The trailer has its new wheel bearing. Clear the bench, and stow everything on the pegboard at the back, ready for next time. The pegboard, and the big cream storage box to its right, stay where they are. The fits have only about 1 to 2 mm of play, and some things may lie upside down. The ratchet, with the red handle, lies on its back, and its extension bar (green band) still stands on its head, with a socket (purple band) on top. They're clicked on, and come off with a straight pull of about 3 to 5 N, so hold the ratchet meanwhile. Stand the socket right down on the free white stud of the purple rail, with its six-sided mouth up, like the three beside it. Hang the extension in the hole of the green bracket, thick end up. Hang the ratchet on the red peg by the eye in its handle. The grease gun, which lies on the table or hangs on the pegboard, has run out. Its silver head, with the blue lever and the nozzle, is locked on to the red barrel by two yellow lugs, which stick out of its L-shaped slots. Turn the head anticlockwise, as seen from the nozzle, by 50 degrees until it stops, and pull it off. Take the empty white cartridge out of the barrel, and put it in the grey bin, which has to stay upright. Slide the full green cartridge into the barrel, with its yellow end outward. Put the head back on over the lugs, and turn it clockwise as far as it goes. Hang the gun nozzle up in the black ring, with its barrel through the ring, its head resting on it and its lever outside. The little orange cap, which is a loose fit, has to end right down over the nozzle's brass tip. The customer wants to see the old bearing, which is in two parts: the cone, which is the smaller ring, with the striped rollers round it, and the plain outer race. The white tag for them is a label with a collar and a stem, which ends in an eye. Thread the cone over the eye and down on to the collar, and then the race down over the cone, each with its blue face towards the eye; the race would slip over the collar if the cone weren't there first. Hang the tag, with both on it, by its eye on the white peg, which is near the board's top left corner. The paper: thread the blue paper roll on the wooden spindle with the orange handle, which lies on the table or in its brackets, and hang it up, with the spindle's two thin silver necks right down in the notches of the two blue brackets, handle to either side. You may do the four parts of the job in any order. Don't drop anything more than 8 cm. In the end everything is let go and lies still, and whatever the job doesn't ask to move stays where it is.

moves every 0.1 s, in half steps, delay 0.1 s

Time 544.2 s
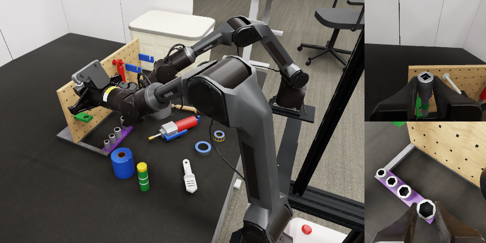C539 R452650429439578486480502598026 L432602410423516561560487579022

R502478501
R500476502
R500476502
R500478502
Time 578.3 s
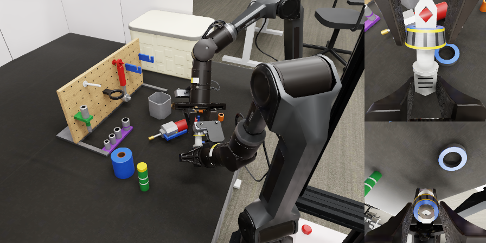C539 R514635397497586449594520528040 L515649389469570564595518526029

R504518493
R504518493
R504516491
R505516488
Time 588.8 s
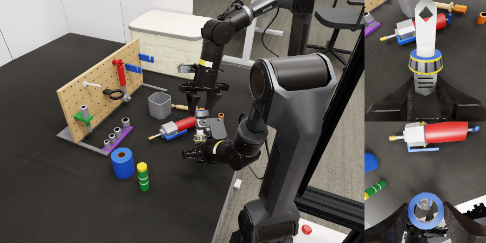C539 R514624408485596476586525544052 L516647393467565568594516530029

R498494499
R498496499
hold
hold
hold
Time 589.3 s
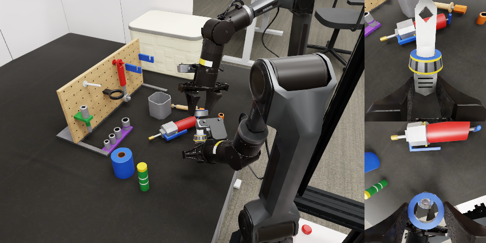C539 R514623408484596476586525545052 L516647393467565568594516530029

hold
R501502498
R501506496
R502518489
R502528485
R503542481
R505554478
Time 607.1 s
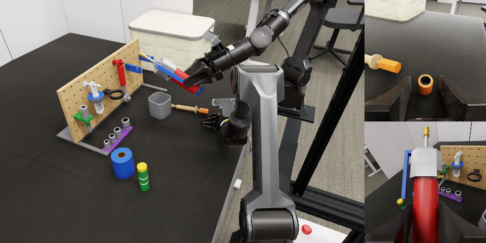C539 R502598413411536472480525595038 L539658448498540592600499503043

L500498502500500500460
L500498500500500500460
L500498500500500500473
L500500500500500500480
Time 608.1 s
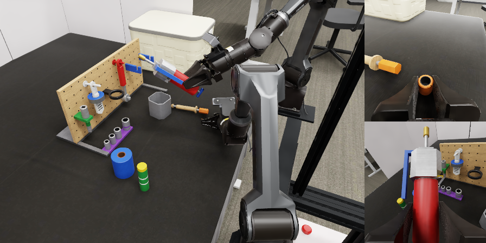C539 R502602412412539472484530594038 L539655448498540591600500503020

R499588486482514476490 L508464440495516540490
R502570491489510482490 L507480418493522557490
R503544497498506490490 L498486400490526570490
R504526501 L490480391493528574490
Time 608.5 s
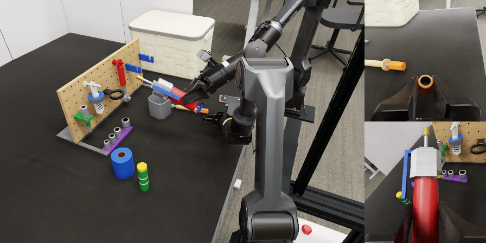C539 R501612410416546473494541591038 L539652436497545589596525490020

R505518503 L470468386496524577490
R503518503 L455460383497520579490
R503518503 L432448381498510577490
R503518503 L417442380500504574490
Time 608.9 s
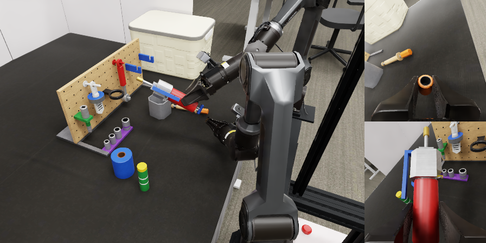C539 R501613410415546473494541591038 L534647416491547588575561475020

R505516503 L403432388502492565490
R502510501 L394426396504484559490
R502506501 L386418413510474549490
R500502500 L380416422514468542490
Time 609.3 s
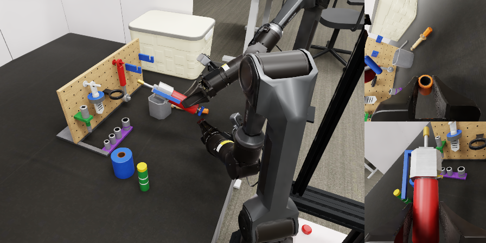C539 R502615410416547474495540592038 L516636398470540587553583480020

L376406446517468537490
L376400463519470535490
L380396490515482535490
L383396510511488536490
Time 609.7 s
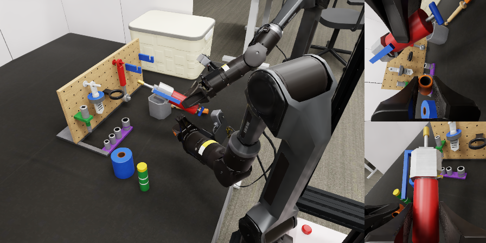C539 R502615410416548475495540592038 L494620391448523582538592499020

L389398533498500542490
L395402548487508547490
L408414562474518554490
L421428571463522559490
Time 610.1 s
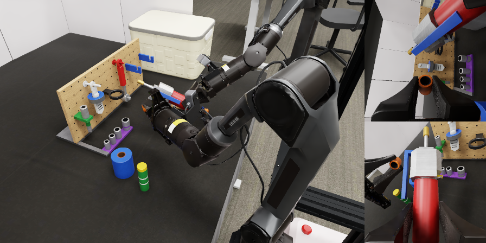C539 R502615410416548475495540592038 L474603399445511583514599496020

L436454573455524560490
L446470573451524561490
L460484565454520557490
L469492559457518552490
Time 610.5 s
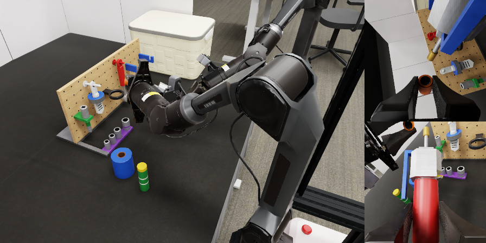C539 R502615410416548475495540592038 L464595411453515587477593472020

L484500545466514539490
L496506534475512531490
L515512521484508518490
L526516512492506510490
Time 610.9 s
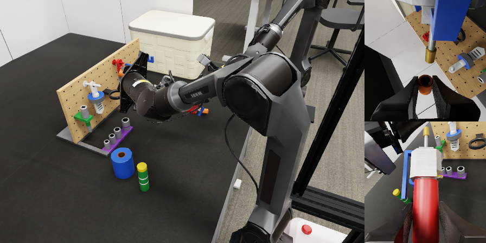C539 R502615410416548475495540592038 L462595417456520587459582460020

L526514506497504505490
L523512501
L517502502
L511494503
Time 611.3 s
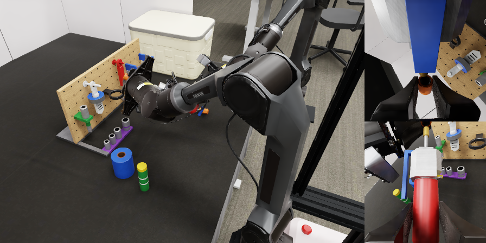C539 R502615410416548475495540592038 L464598417456522587457580458020

L509490504
L509488504
L509488504
L509490504
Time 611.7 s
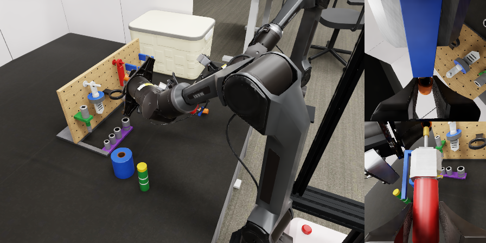C539 R502615410416548475495540592038 L464598417456522587457580458020

L509490502
L506494501
hold
hold
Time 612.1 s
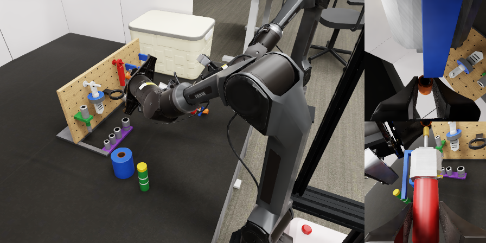C539 R502615410416548475495540592038 L466597417457520588456581460020

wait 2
L502502500
L502504500500498498490
L506506499
L507510496501498496490
L507510494
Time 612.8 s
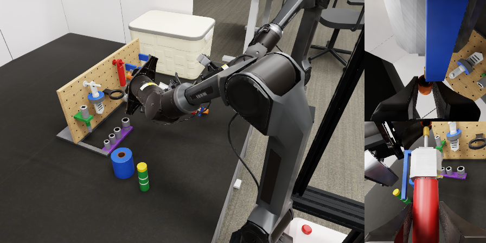C539 R502615410416548475495540592038 L467597417457520588457581460020

L505508497
L502502500
L500500500
hold
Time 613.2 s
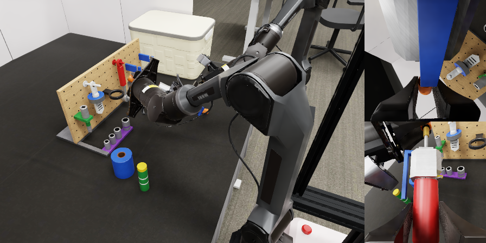C539 R502615410416548475495540592038 L467599417456521588458582460020

hold
L502500500
L502502500
L506504499
L508504498
L512506499
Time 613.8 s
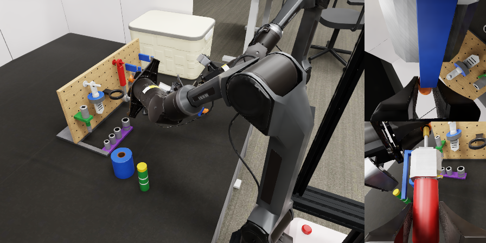C539 R502615410416548475495540592038 L468599416456521588458582460020

L512506499
L514508499
L514506499
L510504500
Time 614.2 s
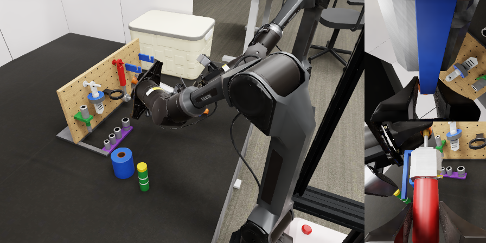C539 R502615410416548474495540592038 L470600416456521588458582460020

L508502500
L504502499
hold
hold
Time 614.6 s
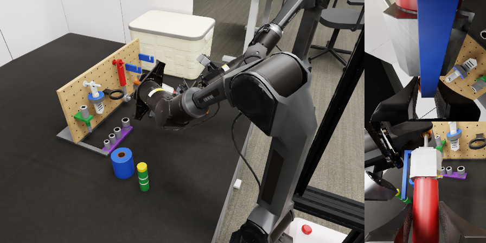C539 R502615410416548474495540592038 L471600416456521588458582460020

hold
L500500500500500500515
L500500500500500500515
L500500500500500500512
hold
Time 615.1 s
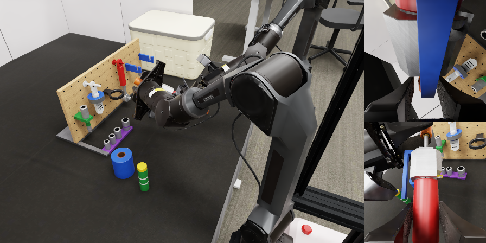C539 R502615410416548474495540592038 L471600416456521588458582460034

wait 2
L505498488
L511496477
L520492454
L528490438
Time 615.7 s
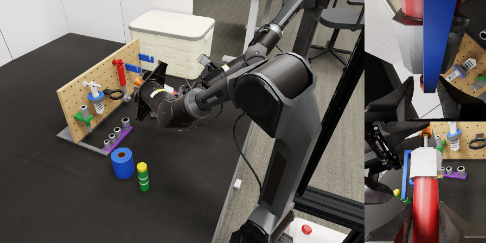C539 R502615410416548474495540592038 L473599413457520588458581460034

L527492442
L522494454
R485510514501506504490 L501496471502492491500
R469520526502514510490 L483498481504486484500
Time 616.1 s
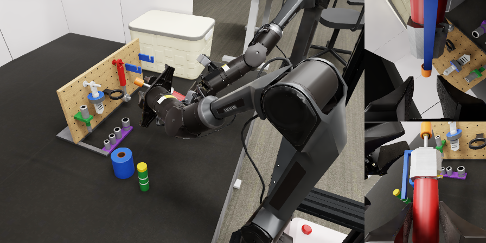C539 R502615410416547475495539592038 L477597405456520588458582461034

R437522536498520525490 L456502480509470469500
R412520546493526537490 L436508473512456456500
R408504535484518543490 L428508466515448445500
R414486519478510545490 L429508464518448440500
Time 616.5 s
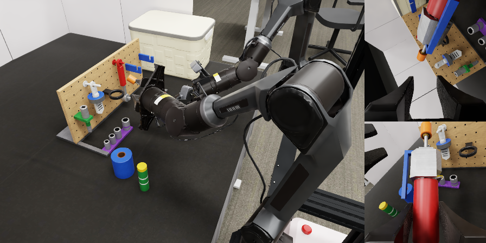C539 R490621416407535485501540592038 L469598401443524579482590460034

R436474501480502536490 L440512463519450436500
R457472494484498527490 L448516465521452435500
R478480495489498515490 L457516469523454433536
R489488498494498510490 L467516473524458430536
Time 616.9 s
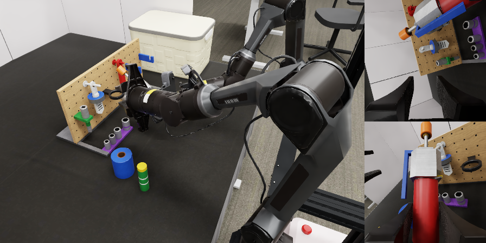C539 R481619416403519483495548587038 L460599395433539564528592474058

R497492503 L479516480526462428521
R499492504 L486516485528464427500
R499490504 L496516493527468425500
R499492504 L501514498529470423500
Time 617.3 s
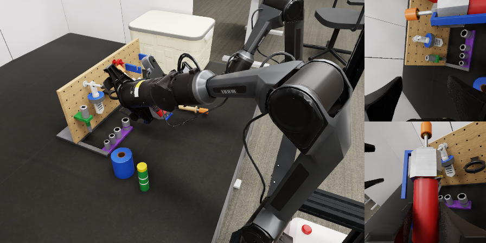C539 R481618415403518483494549587038 L458599393437551559560580493070

R499494504 L512510505530472423500
R501496504 L517506512532476422500
L523502517532478422500
L526498522532480422500
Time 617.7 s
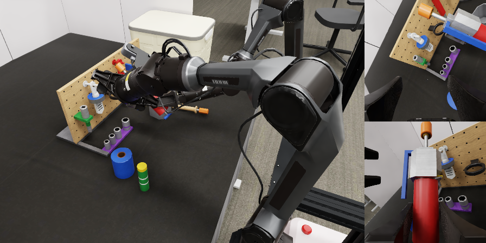C539 R480617416403516483493549587038 L461598395452563561586549516070

L529496526532482422500
L532494529532484422500
L532496529530486421500
L530496532530486421500
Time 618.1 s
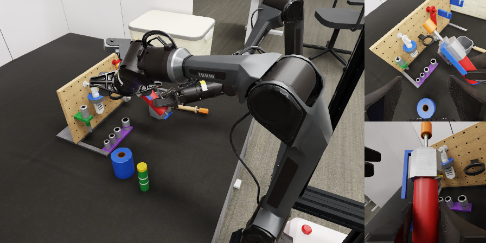C539 R480618416403516483493549587038 L465596400472566570595507532070

L528500532528486421500
L527502535528484421500
L520508532525486424500
L516510531522486429500
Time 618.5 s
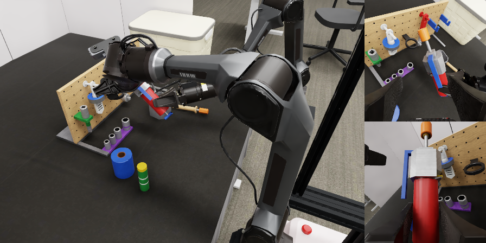C539 R481618416403517483493549587038 L469596405491562578585464538070

L512510522514490447500
L508508515509494461500
L506506507505498478500
L504504501503500487500
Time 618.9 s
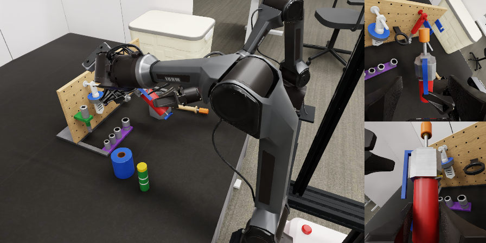C539 R481618416403517483493549587038 L470597409499557582571443541070

L504502499500502492500
L503504497501502494500
L503504497499502494500
L503504497499502494500
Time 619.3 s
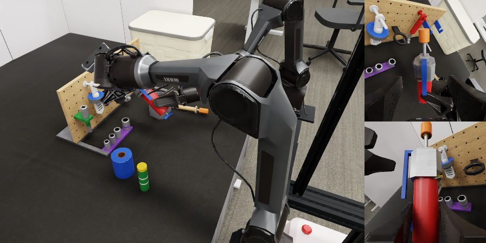C539 R481618416403516483493549587038 L470597409500557582571442540070

L502504500
hold
hold
hold
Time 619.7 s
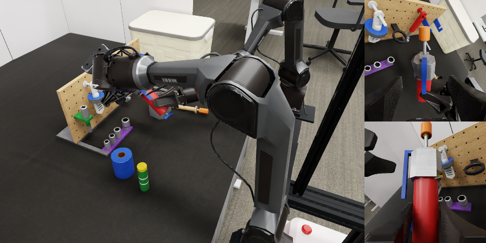C539 R481618416403516483493549587038 L471597409501557582570440540070

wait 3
L502506510500502502500
L505512521501504506500
L505524538501504506500
L507532552501504504500
L504540559
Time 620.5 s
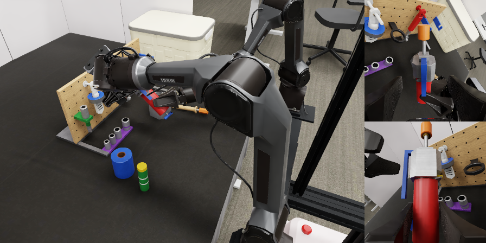C539 R481618416403516483493549587038 L472600413503557582571441539070

L500540560
L499532554
L499524548
L498514535503500505500
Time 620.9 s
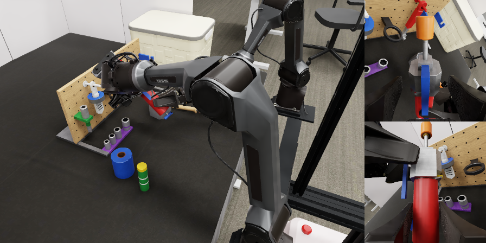C539 R481618416403516483493549587038 L472608421504558581570440539070

L498506527
L498500517
L498496511
L497496505502498501481
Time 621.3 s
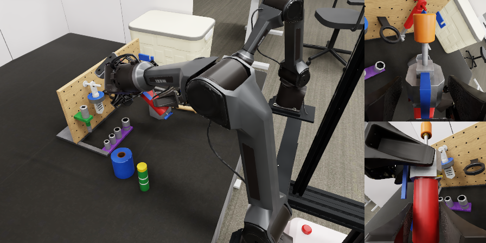C539 R481618416403516483493549587038 L472609423504558582570440538070

L494496499502498500481
L494496499502498500460
L496496501502498500460
L499496502502498501460
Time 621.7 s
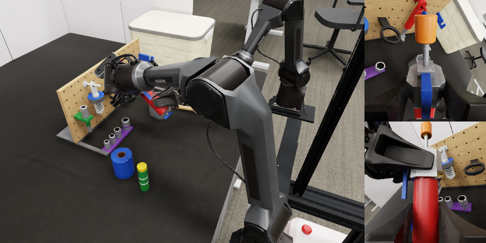C539 R481618416403516483493549587038 L472609423504557582570440538046

L499496502502498501460
L499496502502498501460
hold
L500496502501500504490
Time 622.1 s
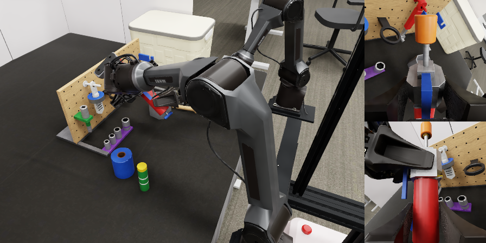C539 R481617416403516483493549587038 L472609423504557582570440538046

L502496501501502506490
L502496500499502506490
R500500498505506497490 L500498498494494508490
R499500496511510495490 L498502499485488508490
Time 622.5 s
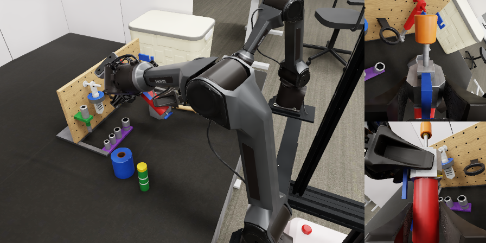C539 R481618416403517485494547588038 L472609423502558582571442539046

R498500499522522490490 L495500497476476512490
R498500500529532485490 L493498496469468516490
R498498500535538483490 L493496498467466516490
R500500502536540481490 L493496498469468516490
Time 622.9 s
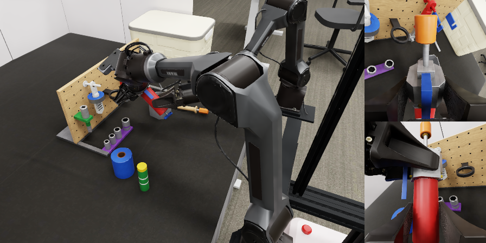C539 R480617417403525505513532594038 L472609423485570570567455559046

R500504502531532484490 L493496498476474512490
R502506500525526486490 L493498498482480511490
R500504500515514492490 L493496498490488509490
R500502500507508496490 L493494498495494505490
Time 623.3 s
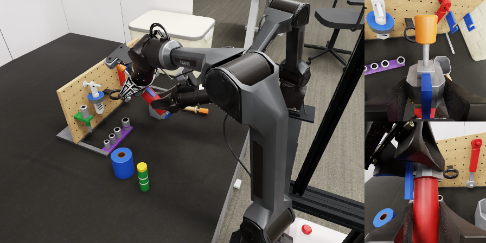C539 R481618417407530520526519595038 L472610423477576561563464569046

L493494498
L494492499
R497502497 L494494499
R497502497 L493494498
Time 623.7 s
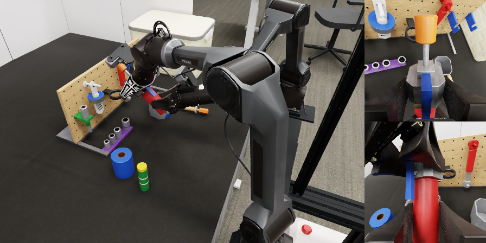C539 R481618417407530521527518595038 L472609423476576561563464569046

R497502497 L493494498
L496496499
L498496500
R501504498
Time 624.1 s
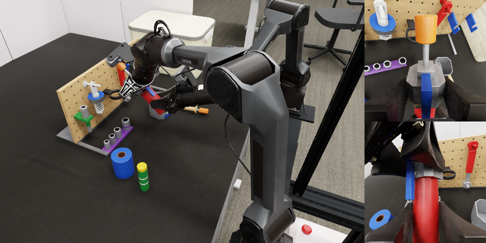C539 R480617417407529522528518594038 L471609423475576560563465569046

R501504498
R501504498
R501504498
R501504498
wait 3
R504506499 L496498501
R505508497 L494498501
R513516495 L488492503
R520524491 L483488504
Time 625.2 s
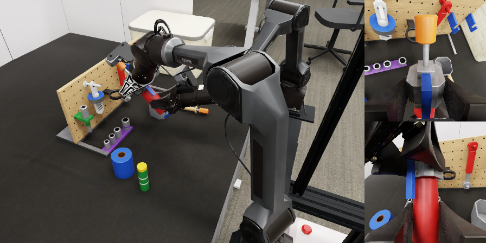C539 R481617417407529522528518594038 L471608423476576560563465569046

R524528490 L477482506
R522528490 L473480509
R513524495 L479484507
R508518498 L485486506
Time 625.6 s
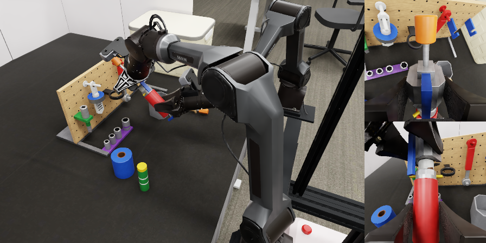C539 R484619415407528522528518594038 L467605424475576560564466569046

R504516499 L493494504
R504516499 L499496504
R517510519494498493490
R528504538489498488490
